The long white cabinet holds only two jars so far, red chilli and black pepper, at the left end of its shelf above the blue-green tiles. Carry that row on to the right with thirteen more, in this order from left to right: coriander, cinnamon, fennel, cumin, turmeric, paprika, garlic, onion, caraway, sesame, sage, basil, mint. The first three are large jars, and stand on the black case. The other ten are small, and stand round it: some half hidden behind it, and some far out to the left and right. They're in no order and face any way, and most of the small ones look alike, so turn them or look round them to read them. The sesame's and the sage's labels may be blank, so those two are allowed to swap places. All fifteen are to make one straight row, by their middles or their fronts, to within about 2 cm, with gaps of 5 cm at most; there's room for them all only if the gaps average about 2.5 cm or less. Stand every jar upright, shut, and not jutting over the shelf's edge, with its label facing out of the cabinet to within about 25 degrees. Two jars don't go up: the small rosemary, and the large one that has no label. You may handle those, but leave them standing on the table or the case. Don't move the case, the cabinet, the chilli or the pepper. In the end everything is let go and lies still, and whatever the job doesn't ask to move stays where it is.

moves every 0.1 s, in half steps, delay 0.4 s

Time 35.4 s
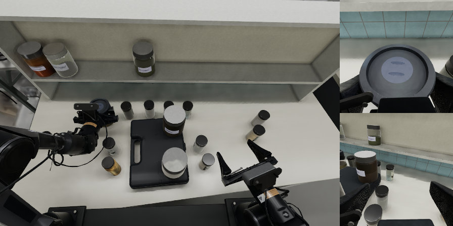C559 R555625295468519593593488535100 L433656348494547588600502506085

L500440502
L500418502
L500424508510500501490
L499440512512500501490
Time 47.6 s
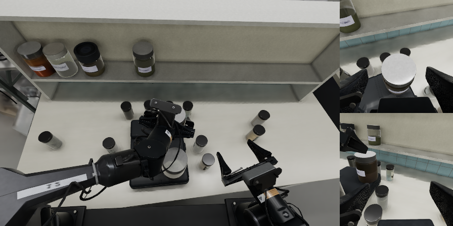C559 R555625295468519593593488535100 L507623322522557579596500473099

L504510502
L502506500
hold
hold
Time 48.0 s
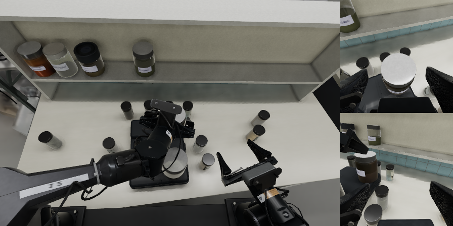C559 R555625295468519593593488535100 L507623322522557579596500473099

hold
hold
L504522508
L509544518
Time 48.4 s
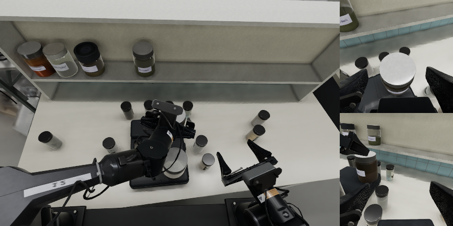C559 R555625295468519593593488535100 L508624322522557579596501473099

L511562527
L508570532
L505558528
L501546524500498502500
L499532518
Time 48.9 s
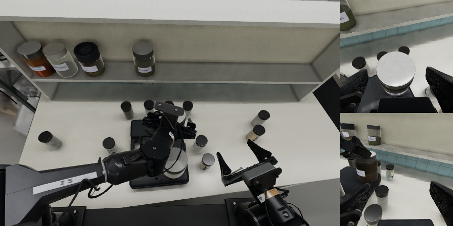C559 R555625295468519593593488535100 L509628323523557579596501472099

L499522514
L497514510
L498508508
L496504506500498500460
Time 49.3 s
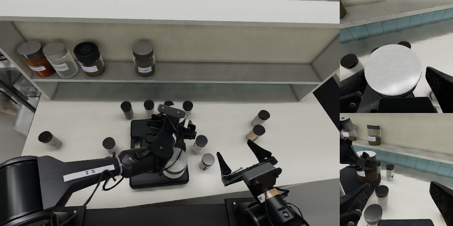C559 R555625295468519593593488535100 L511638327523558578596501471099

L496502506500498500460
L496500504500498500460
L498500502500500500460
L498500502500500500460
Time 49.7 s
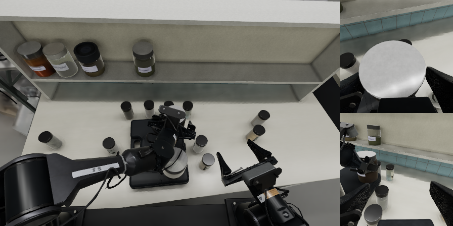C559 R555625295468519593593488535100 L511641328523558578596501471092

L498500502500500500460
L498482502
L498464504502500500490
L498442502
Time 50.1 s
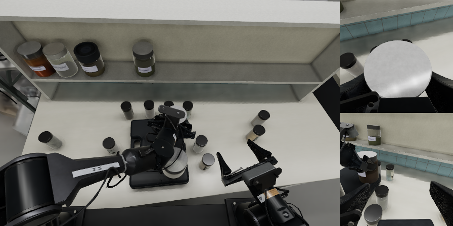C559 R555625295468519593593488535100 L511641328523558578596501471079

L498420502
L498424504504498496490
L498430508508498494490
L495446510508496494490
L496454508508496494490
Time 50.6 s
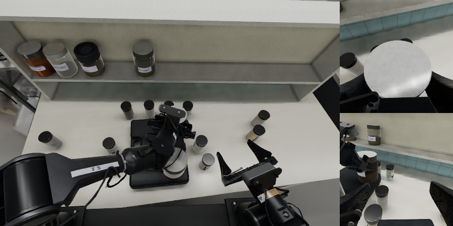C559 R555625295468519593593488535100 L511640328522560577596503471079

L496456508508496494490
L496456508508496494490
L498462508506498496490
L500472506
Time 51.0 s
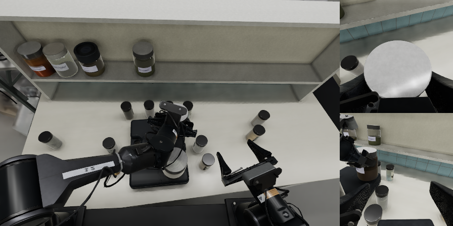C559 R555625295468519593593488535100 L511636328523560576595502470079

L500486502
hold
hold
hold
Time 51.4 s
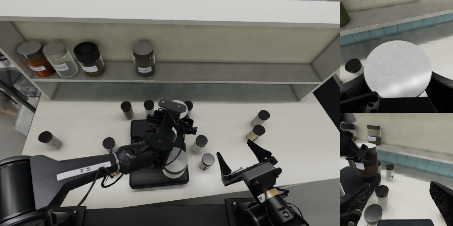C559 R555625295468519593593488535100 L511633329522558578596501472079

hold
hold
L476492509498498500490
L451482518496494500490
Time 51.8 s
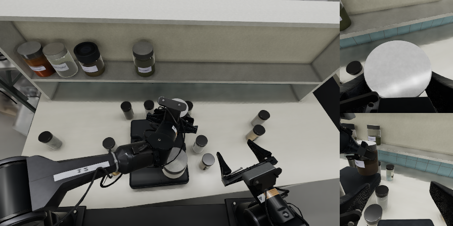C559 R555625295468519593593488535100 L511631329523557579596501472079

L433478527496492502490
L428478528496492502490
L430482529496494502490
L435482527496496500490
L435482527496496500490
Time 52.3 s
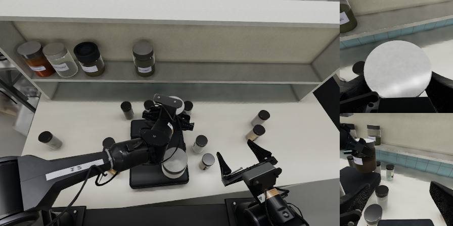C559 R555625295468519593593488535100 L506628331520558579597501475079

L437482525496496498490
L439482525498496498490
L439482525498496498490
L439482527498496498490
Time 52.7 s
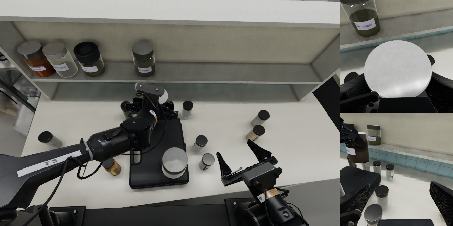C559 R555625295468519593593488535100 L494624336514559580598503481079

L441480527500498498490
L440480529500498496490
L442480529500498496490
L444480531500496496490
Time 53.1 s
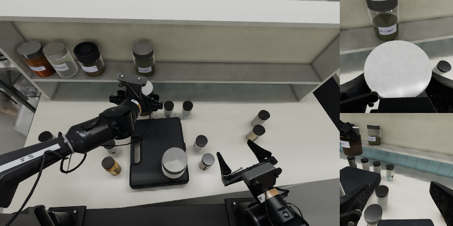C559 R555625295468519593593488535100 L479620342508560579599503488079

L444478533502496496490
L448474537504498494490
L450470542506498494490
L467472554508500494490
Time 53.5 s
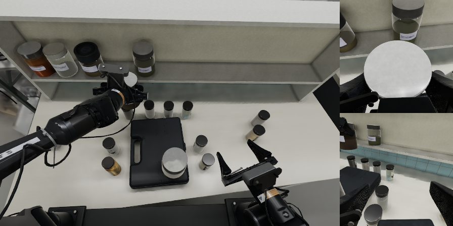C559 R555625295468519593593488535100 L466617346503561579600503494079

L483476567508502494490
L502486580506506494490
L516500589504508494490
L521508591504508494490
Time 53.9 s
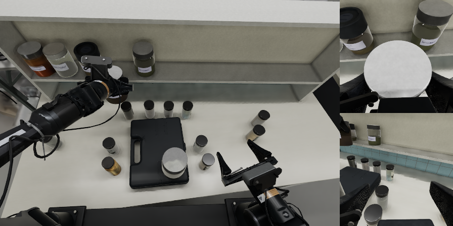C559 R555625295468519593593488535100 L454615352497562579600504500079

L523510591506508494490
L523504565506508494490
L521502561508506494490
L521500559508506494490
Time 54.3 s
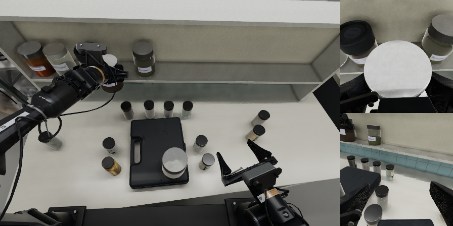C559 R555625295468519593593488535100 L450613363496561579600503502079

L519498561508506494490
L518498547508506494490
L518502539506506494490
L518504535506506494490
